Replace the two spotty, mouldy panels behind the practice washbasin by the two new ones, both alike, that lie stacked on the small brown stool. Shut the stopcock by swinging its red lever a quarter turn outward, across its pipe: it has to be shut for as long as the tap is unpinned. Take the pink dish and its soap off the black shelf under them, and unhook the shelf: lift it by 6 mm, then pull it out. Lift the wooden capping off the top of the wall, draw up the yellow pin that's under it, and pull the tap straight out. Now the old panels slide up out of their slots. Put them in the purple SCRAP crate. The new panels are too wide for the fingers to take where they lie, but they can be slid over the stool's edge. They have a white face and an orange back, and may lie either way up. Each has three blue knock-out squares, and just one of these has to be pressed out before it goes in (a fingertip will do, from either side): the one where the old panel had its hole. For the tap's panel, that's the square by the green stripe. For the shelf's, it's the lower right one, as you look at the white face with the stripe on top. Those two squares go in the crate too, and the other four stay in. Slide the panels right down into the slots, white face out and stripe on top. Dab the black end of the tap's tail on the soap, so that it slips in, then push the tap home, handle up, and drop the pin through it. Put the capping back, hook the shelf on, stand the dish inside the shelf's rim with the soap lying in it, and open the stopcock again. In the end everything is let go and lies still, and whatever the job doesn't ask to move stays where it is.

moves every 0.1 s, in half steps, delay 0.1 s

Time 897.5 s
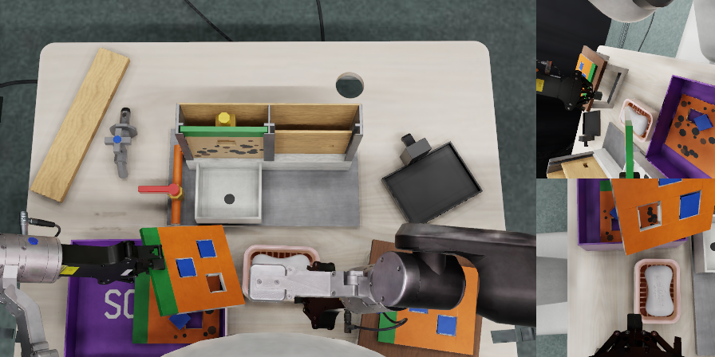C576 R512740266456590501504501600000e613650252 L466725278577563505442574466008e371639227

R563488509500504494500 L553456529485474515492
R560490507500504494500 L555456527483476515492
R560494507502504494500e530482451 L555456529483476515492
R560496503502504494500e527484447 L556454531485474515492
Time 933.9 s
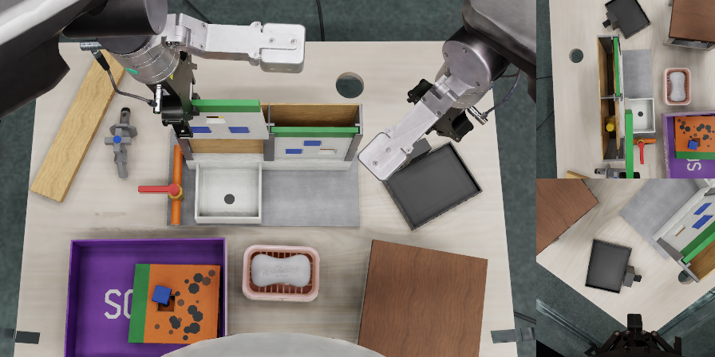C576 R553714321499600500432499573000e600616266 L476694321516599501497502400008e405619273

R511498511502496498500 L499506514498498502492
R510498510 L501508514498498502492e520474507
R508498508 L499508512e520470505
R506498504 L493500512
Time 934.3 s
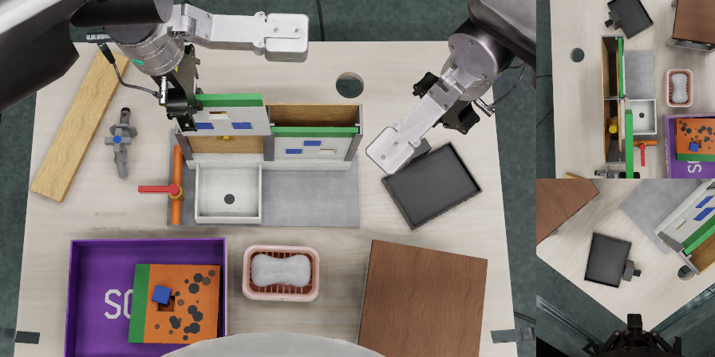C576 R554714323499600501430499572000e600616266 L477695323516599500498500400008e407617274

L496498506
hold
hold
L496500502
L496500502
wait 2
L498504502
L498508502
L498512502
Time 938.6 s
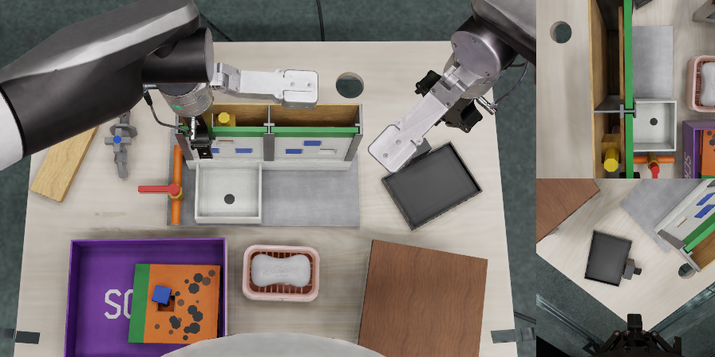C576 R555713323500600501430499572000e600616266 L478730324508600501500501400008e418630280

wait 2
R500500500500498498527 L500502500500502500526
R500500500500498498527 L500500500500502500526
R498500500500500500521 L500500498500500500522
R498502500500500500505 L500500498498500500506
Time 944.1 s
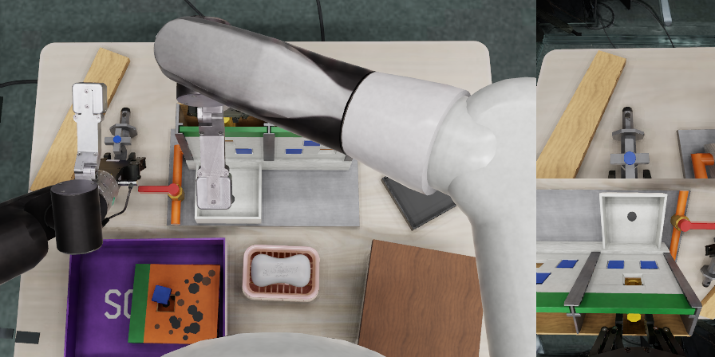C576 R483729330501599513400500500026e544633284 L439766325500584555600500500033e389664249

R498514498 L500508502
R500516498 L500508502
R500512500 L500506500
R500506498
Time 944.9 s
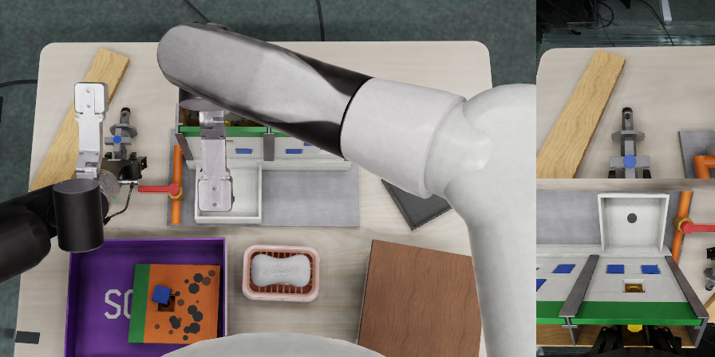C576 R482732329500599513400500500026e544636284 L439767326500584555600500500033e390665249

hold
R500500500500500500480 L500500500500500500475
R500498500500500500480 L500500500500500500475
R500498500500500500488 L500500500500500500484
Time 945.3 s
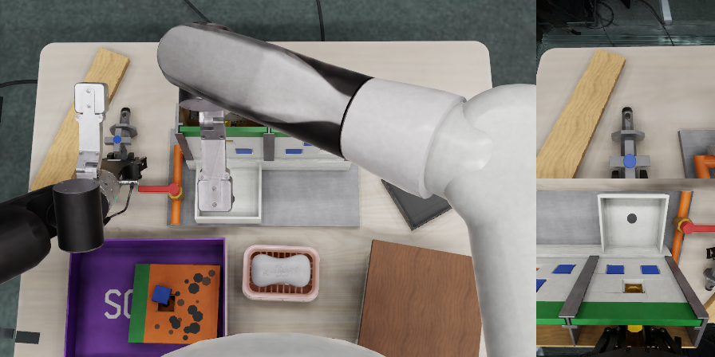C576 R482732329500599513400500500017e545636284 L439767326500584555600500500023e390665249

R498500502500500500491 L500500500500500500489
R498476500500500500491 L500470500500500500489
R500452500500500500491 L500442500500500500489
R500418502 L498406506
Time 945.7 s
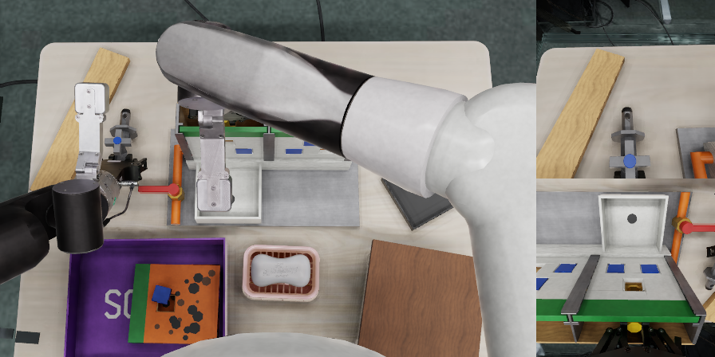C576 R482728329501599512400500501016e546633284 L439762325500584554600501500020e388662249

R500398502 L498388506
R515420519 L506398498498504498490
R532452534504502502490 L513418487496506498490
R544470538 L513426481496508498490e479478479
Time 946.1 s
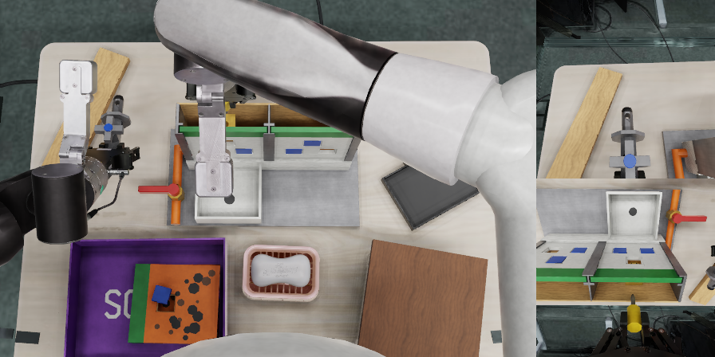C576 R486713332500599513400500501016e549626284 L440744323501586552600500497020e382655246

R527480523 L510452492e487490483
R523490517 L515470477494508496490
R527498515e508484498 L530476451486514495490
R533498520500502500490e510482498 L536466448488516495490
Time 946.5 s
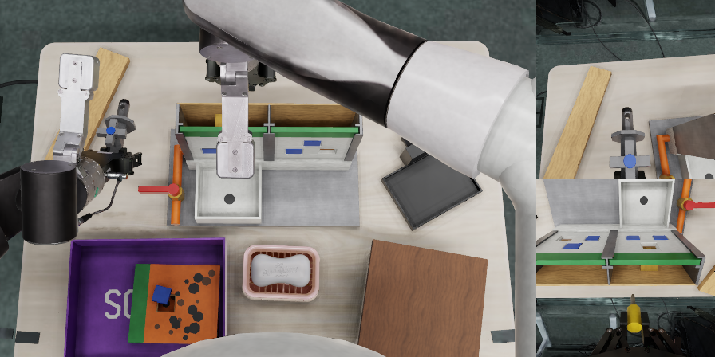C576 R491711335500599513400499502016e553624284 L445737316507589546599497490020e380652243

R537496518 L536472448488518497490
R537496514 L537482444486520495490
R539498510500502500490 L537486446486518495490
R538498508 L538490448486516497490
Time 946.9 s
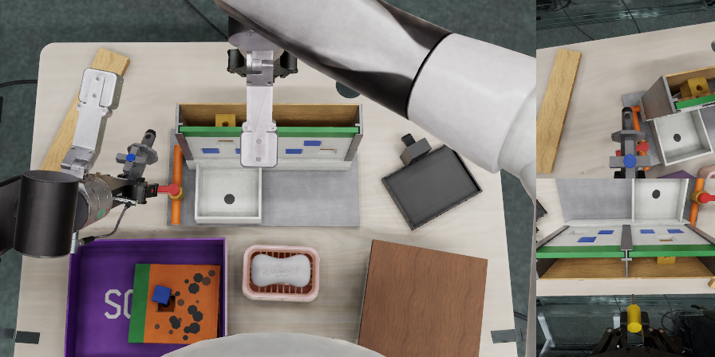C576 R498711338500599513400500503016e557622283 L453733304516593534597492477020e379650242

R536498506 L541492446488516497490
R536496504 L547492444488516497490
R524496503500502500490e512480495 L530494464492510498490
R524498503e512478495 L533498468494508498490
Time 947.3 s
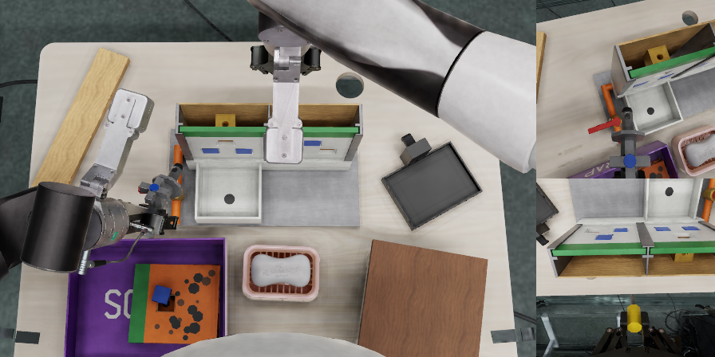C576 R505711339500599512400500504016e562621283 L460732294521595525594487469020e380650243

R530496505 L542502456492508498490
R538498504 L553502445490510498490e517528515
R526498503 L534500464494506498490e512522507
R524498501500502500490 L540502466496504498490
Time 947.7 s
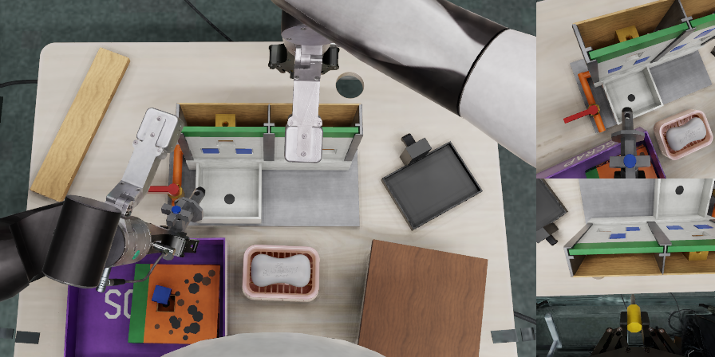C576 R511711339501599512400500504016e566618282 L468733286522596518592485464020e383654247

R530498501 L548506460496502500490
R538496504 L561508447494506500490
R524496503 L538504466496504500490
R524498503502502500490 L538504466496504498490
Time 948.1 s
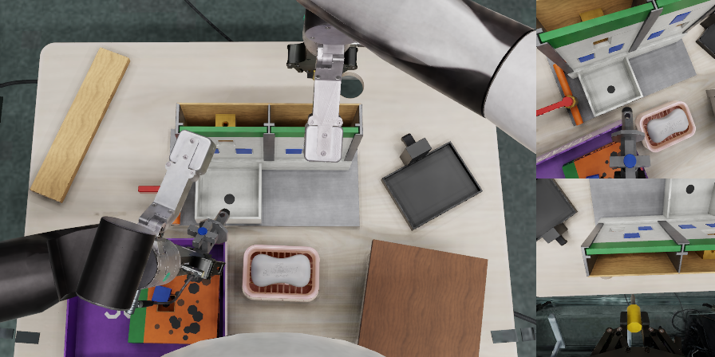C576 R516711339501599512400500505016e570617281 L477734278522596516592485463020e388659251

R530500503e518486493 L546508458494502500490
R538498502e520486491 L559508447492504500490
R524496503 L540504466e530506531
R524496503 L536506468496504500490e532502533
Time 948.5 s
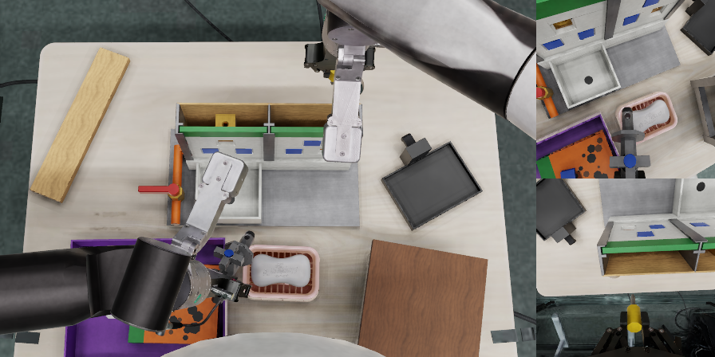C576 R522711340501599513400500506016e574616280 L486736270522597512591483463020e394664256

R526498501500502500490 L538508468
R530498503 L542508466498504500490
R524498503 L533508470496504500490
R516498501 L521506481e525492525
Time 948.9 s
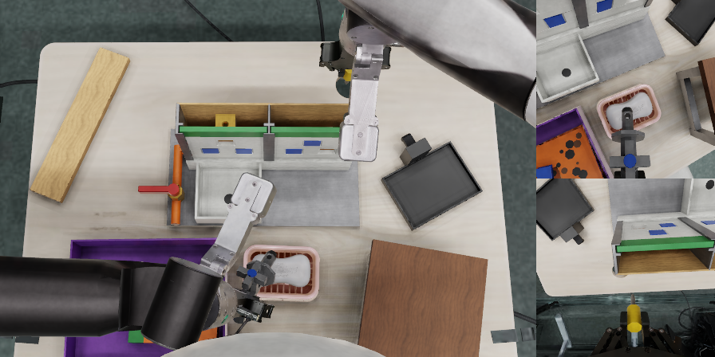C576 R527711340501599513400500507016e577616279 L493738265522597510591483461020e400666260

R516498501 L511514489e517484523
R518498501 L504516500
R518498501 L502518500
R514498501 L504516498
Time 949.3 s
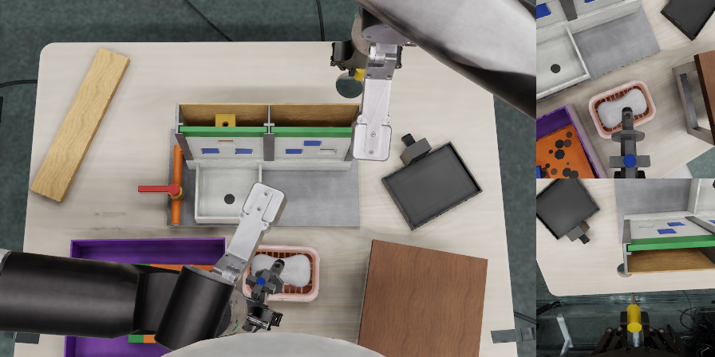C576 R530711340501599513400500507016e579615278 L495741263522597509591483461020e403665263

R514498501 L504514496e509490512
R514498501 L504512496e509486516
R514498501500502500490 L500512500
R510498502 L500510500
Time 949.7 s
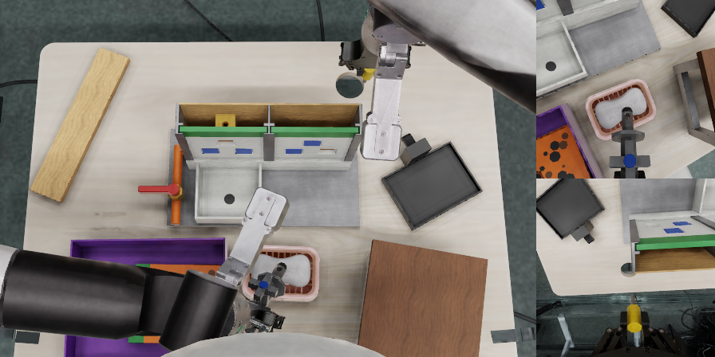C576 R533711340501599513400500507016e580615278 L496743262522597509591483461020e404664265

R506498502 L500504502
L502500500
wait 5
L500510500
L500518500
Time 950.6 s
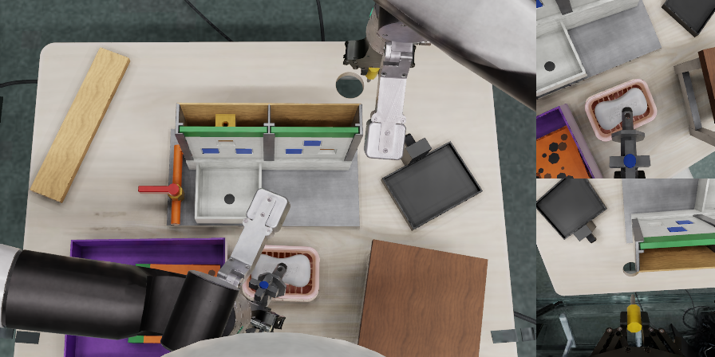C576 R534711340501599513400500508016e581615277 L496745262522597509591483461020e405665265

L498516500
L500514500498500500490
L500514500e506492510
L500516498e506492510
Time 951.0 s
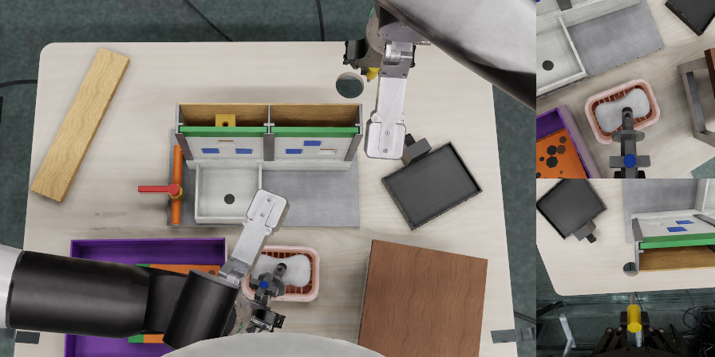C576 R534711340501599513400500508016e581615277 L496748262522597508591483462020e405665265

L498508502
L498506502
L498508500
L498508500
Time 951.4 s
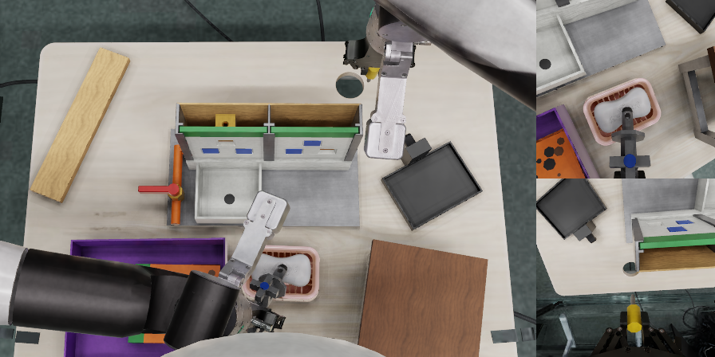C576 R534711340501599513400500508016e581615277 L496749263522597509591483461020e406665265

L498506498
L498504498
L496504498
L496504498
L498504498
L498502498
L496502498
L496502498
L498502498
L498502498
L496502498
L496502498
L496474498
L496444500
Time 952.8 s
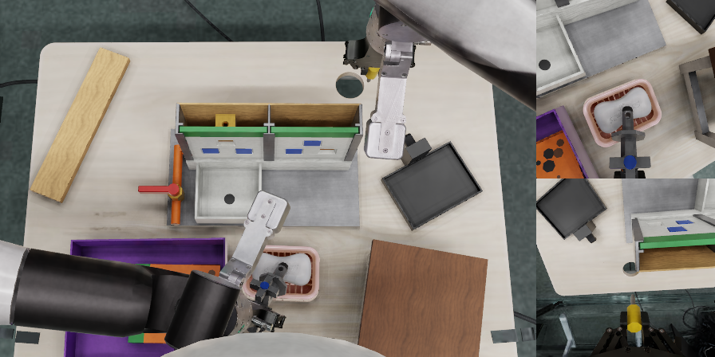C576 R534711340501599513400500508016e581615277 L495749262521597508591483462020e405664265

L491440528516492499490
L478456551530486499490
L472480551534484500490
L470496549534482500490e494490502
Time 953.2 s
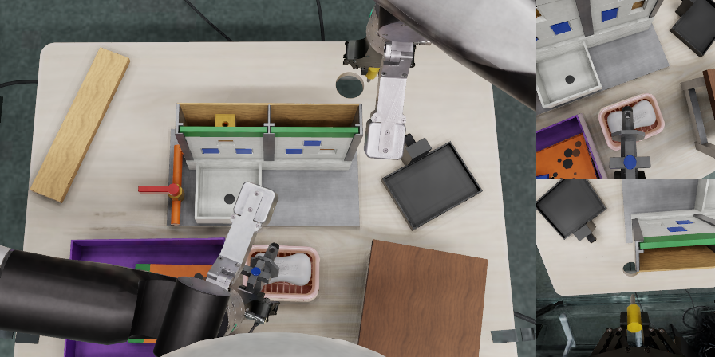C576 R534711340501599513400500508016e581615277 L492740271520594527594490467020e403661265

L470504544530482501490e500492504
L468502548532484502490
L470502549532484500490
L470506546532484500490
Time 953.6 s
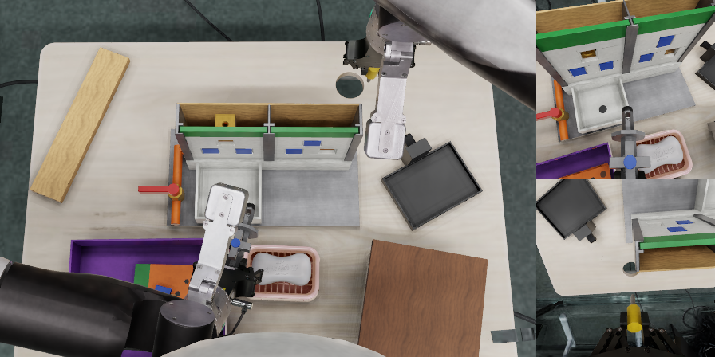C576 R534711340501599513400500508016e581615277 L486740281515584551597496478020e403662265

L474506547528482503490
L486508539518484501490
L494504536516486499490
L495502524510490502490e588418588
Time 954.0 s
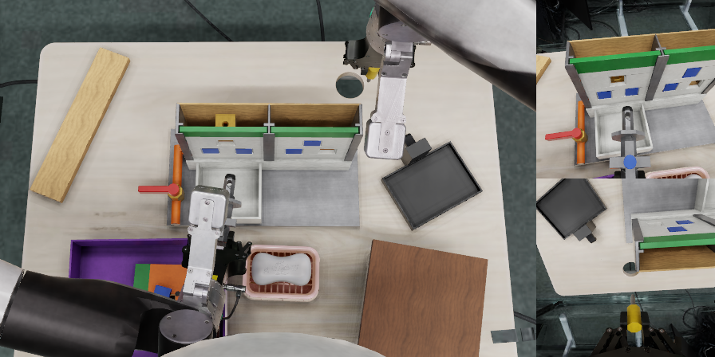C576 R534711340501599513400500508016e581615277 L482741290508575565599498490020e408662267

L501496524506494504490e588420582
L510484540510500504490
L505496524502494502490
L505498518500494500490
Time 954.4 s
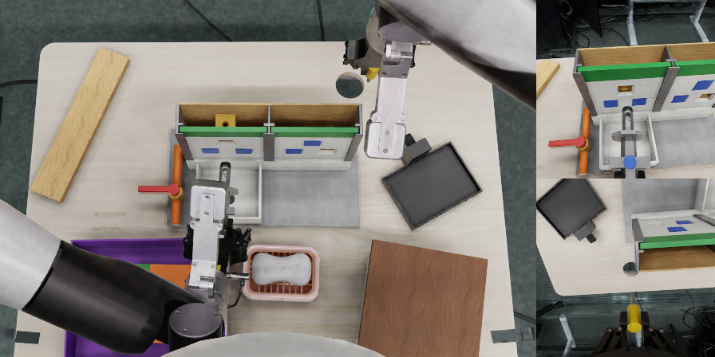C576 R534711340501599513400500508016e581615277 L482742294503574567600500495020e418654277

L507496520502494500490
L505498518502494500490
L507496518502494498490
L505496514
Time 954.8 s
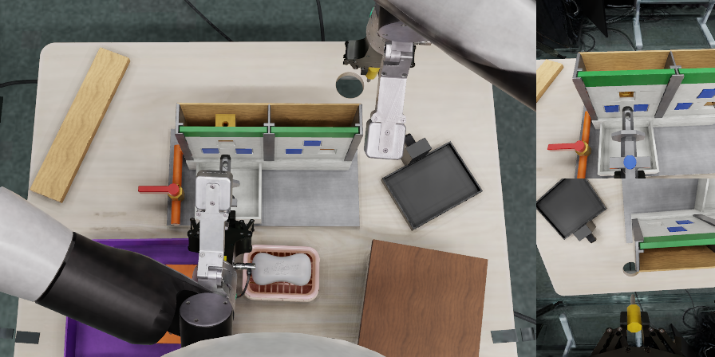C576 R534711340501599513400500508016e581615277 L483741297500574568600500499020e420653278

L504498508
L502498502e508492506
Le508492506
L502496502
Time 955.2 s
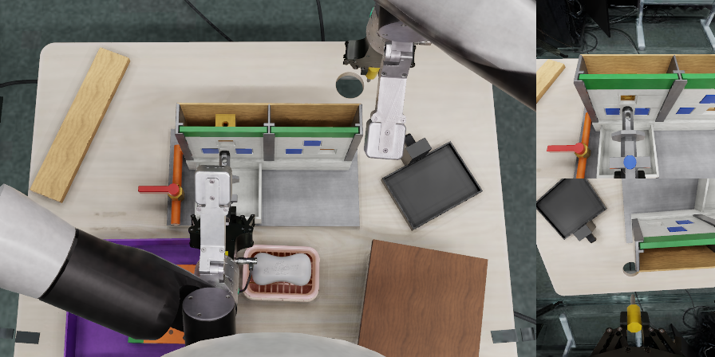C576 R534711340501599513400500508016e581615277 L483741298500573568600500500020e421653278

hold
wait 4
L501500512
L501498522
L497496530
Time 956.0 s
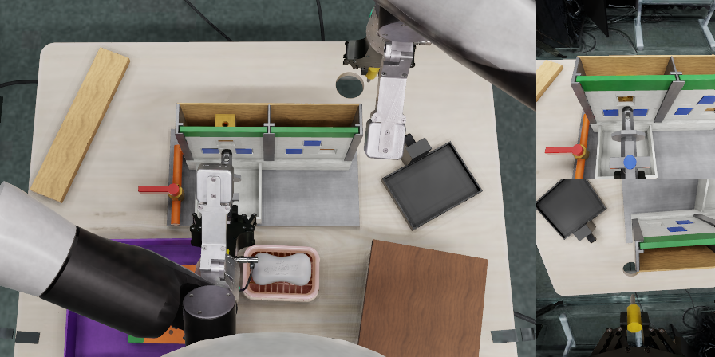C576 R534711340501599513400500508016e581615277 L484741299501574568600499500020e421652279

L498498532e504484506
L498498532e506482508
L500496532
L499498520
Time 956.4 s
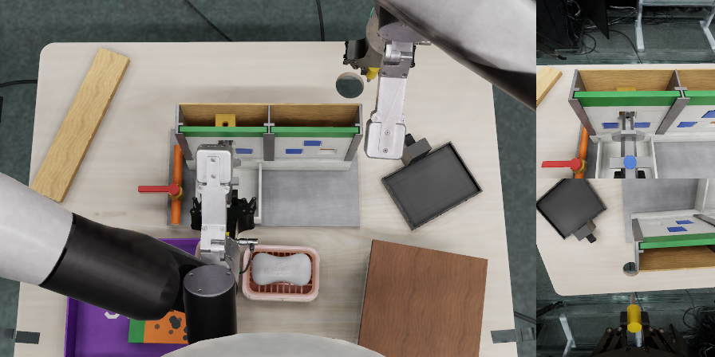C576 R534711340501599513400500508016e581615277 L484741305500574568600500500020e421649279

L501498518
L501500518
L499498520
L499498516e508488506
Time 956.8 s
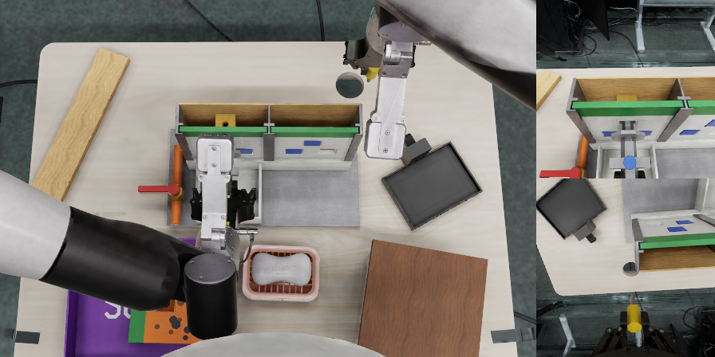C576 R534711340501599513400500508016e581615277 L484741308500574568600500500020e421648280

L501498516e510486508
L501498518
L501498512
L500498506
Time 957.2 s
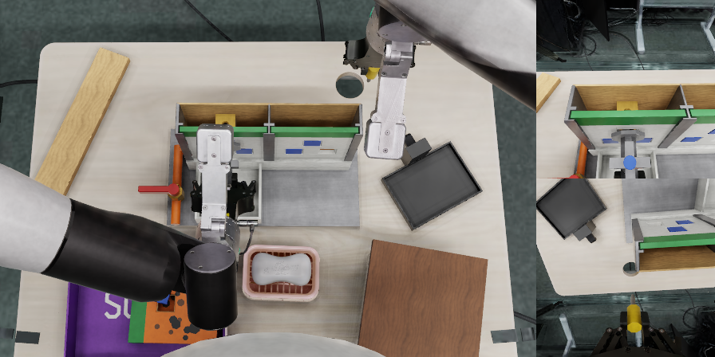C576 R534711340501599513400500508016e581615277 L484741310500574568600500500020e422646280

L500498504
hold
hold
L500498502500500502540
R498500500 L500498502500500502540
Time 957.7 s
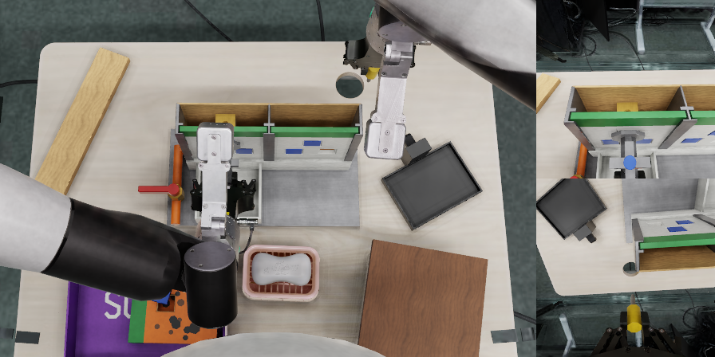C576 R534711340501599513400500508016e581615277 L484741311500573568600500500027e422646280

L500500498500500500540
L498502496500500500522
L499480480500500500510
L498458464
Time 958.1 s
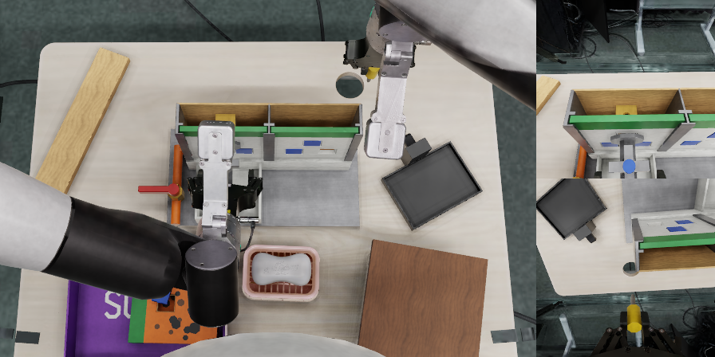C576 R534711340501599513400500508016e581615277 L484739310500573568600500500068e421644280

L478452463498502502500
L458454470496504500500
L453466476498504502500
L443482491498506502500e447460481
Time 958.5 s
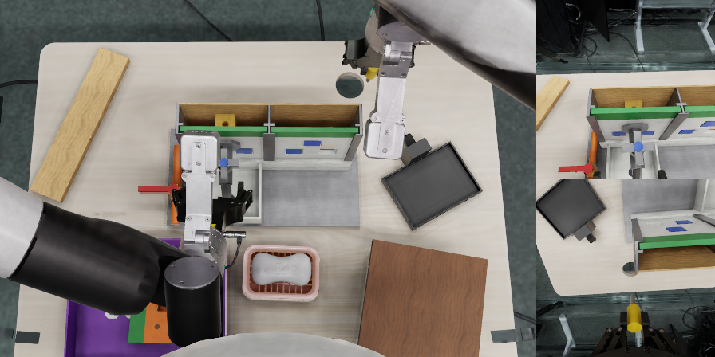C576 R533711340501599513400500508016e581615277 L478730304502574567600500498068e414638278

L432496497494506502500e428466467
L418500502494504502500
L446500501
L444500501498502502500e434502451
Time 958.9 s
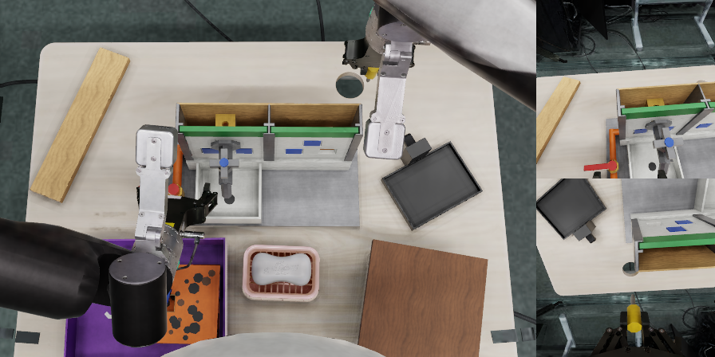C576 R533711340501599513400500508016e581615277 L466729304504576565600500494068e400632271

L436500501496506502500e412504428
L418504500492502502500
L448502501
R482500499 L450504510498502500500e449508436
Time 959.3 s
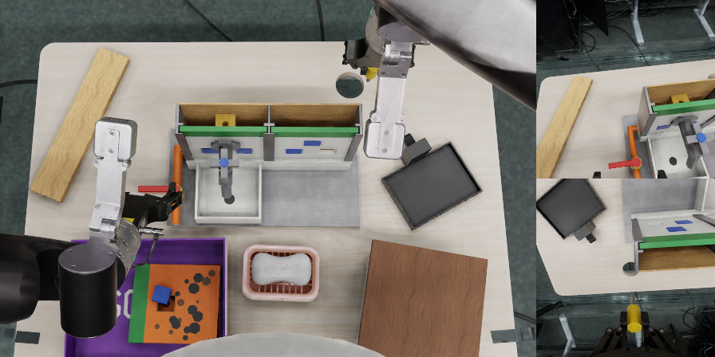C576 R534711340501599513400500508016e580615278 L454729305505578563599501490069e387631258

R462500498 L443508515496508500500e440514417
R452502496500496500490 L421512520494504502500
R470502497 L449508515
R460502498 L457512526498502502500e480514463
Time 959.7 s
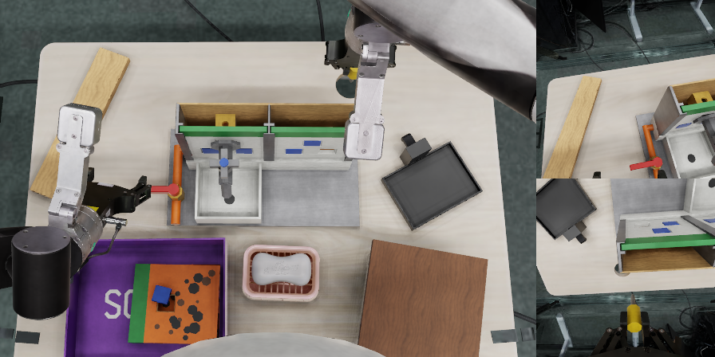C576 R526711340501599513400500506016e575615279 L444730309508579561599501485069e378632246

R440502497498498500490 L458520536496506500500e484518467
R424502494 L442526543494504500500
R452502496 L461518528
R450502498500496500490 L468516536498502504500
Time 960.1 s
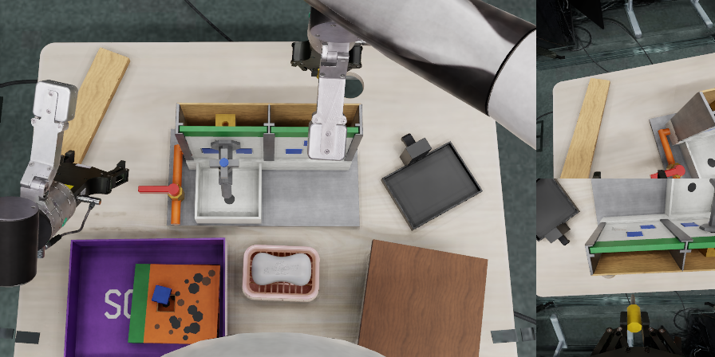C576 R515711339501599512400500505016e567617281 L436733316511581558598501480069e376633243

R438502499 L470522546496506502500
R424502494 L463526556496506502500e507516514
R452502496 L474518535e502516506
R451502490500496500490 L475524531496504500500
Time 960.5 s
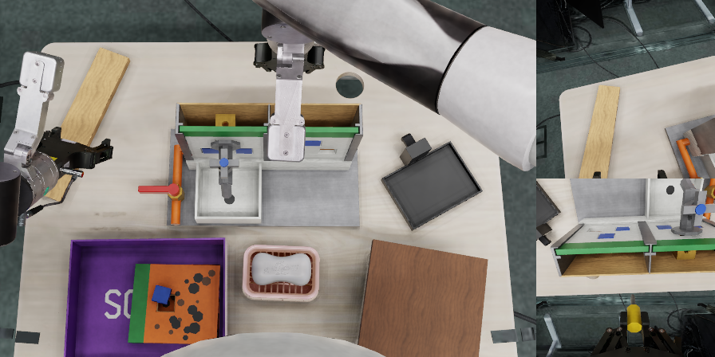C576 R503710339501599512400500504016e558618283 L429737326512582556597501477069e378634245

R441502485 L472532541494508500500
R425502480500496500490 L461532554496506504500
R451502486 L475524531496504502500
R459508476500496500490 L481534527496506502500
